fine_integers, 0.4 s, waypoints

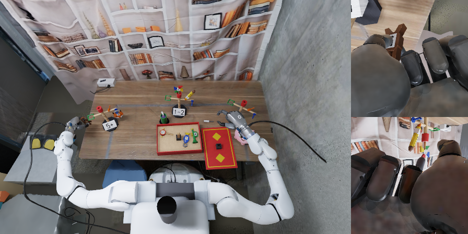R 461 -280 327, 39 65 -65, -86 0 -52, 33, tips -38 -143 234, -37 -184 234, -9 -140 134, 11 -142 126, 27 -153 114. L 534 641 141, 28 -38 -88, 71 70 -7, 11, tips -35 158 223, -36 177 225, -13 148 138, 9 151 137, 24 157 120. Camera -110 -33 1416, 47 2 -88, 0 -100 -2
46141,-27975,32697,-17668,14459,1466,3335,-3844,-14288,23389,-3679,-18444,23367,-869,-14022,13437,1112,-14215,12613,2715,-15265,11372,53435,64088,14057,10285,24960,-3476,1087,-3485,15830,22324,-3623,17711,22455,-1308,14846,13842,904,15052,13717,2402,15733,11953

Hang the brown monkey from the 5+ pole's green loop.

46141,-27980,32686,-17642,14473,1474,3521,-3838,-14299,23387,-3664,-18398,23356,-870,-14023,13437,1112,-14215,12613,2715,-15265,11371,54393,62758,13903,10262,24943,-3490,0,-3489,15819,22330,-3622,17709,22454,-1308,14846,13843,904,15052,13716,2402,15733,11953
